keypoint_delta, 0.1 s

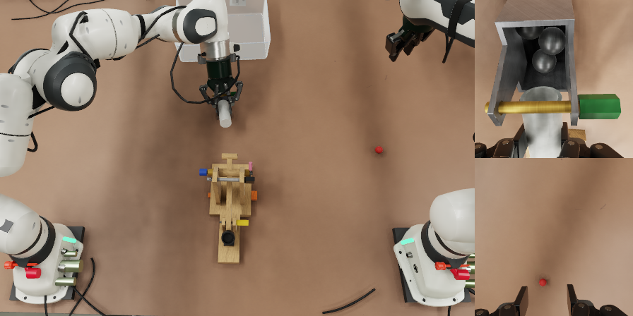R 420 822 683, 1 100 0, 90 -1 43, 44. L -53 1071 663, 9 77 -64, 99 -1 12, 36. Camera 1154, -1 91 42, 100 1 0

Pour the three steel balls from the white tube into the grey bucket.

R500500500496500498504500502 L501498500463502497534500506
